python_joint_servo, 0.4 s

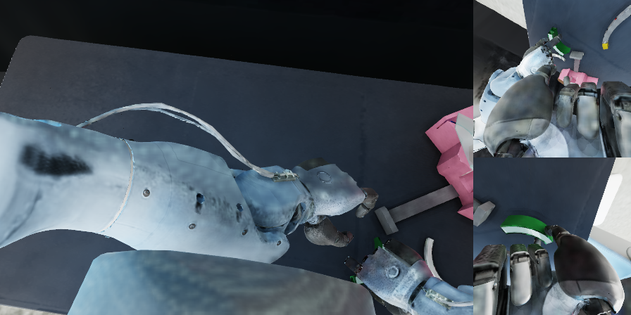R joints 149 -60 -107 134 -128 -12 -24, 230 -252 54, 6 -12 -99, -88 -47 0, 16, tips -50 -81 195, -47 -103 195, -27 -76 98, -7 -80 92, 11 -87 83. L joints 128 2 -44 107 -37 -27 -12, 305 -192 187, -22 -42 -88, 88 -48 0, 28, tips -48 78 197, -47 114 197, -22 76 100, -3 78 94, 16 85 83. Camera 201 -15 773, 33 2 -94, 5 -100 0
right.servo_j([2.601, -1.044, -1.865, 2.337, -2.227, -0.214, -0.425])
right.gripper.move(0.016)
right.move_thumb(-0.050, -0.081, 0.195)
right.move_index(-0.047, -0.103, 0.195)
right.move_middle(-0.027, -0.076, 0.098)
right.move_ring(-0.007, -0.080, 0.092)
right.move_little(0.011, -0.087, 0.083)
left.servo_j([2.227, 0.029, -0.761, 1.866, -0.653, -0.478, -0.215])
left.gripper.move(0.028)
left.move_thumb(-0.048, 0.078, 0.197)
left.move_index(-0.047, 0.114, 0.197)
left.move_middle(-0.022, 0.076, 0.100)
left.move_ring(-0.003, 0.078, 0.094)
left.move_little(0.016, 0.085, 0.083)

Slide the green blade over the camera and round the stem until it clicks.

right.servo_j([2.631, -1.028, -1.888, 2.349, -2.217, -0.222, -0.423])
right.gripper.move(0.000)
left.gripper.move(0.030)
left.move_thumb(-0.047, 0.078, 0.196)
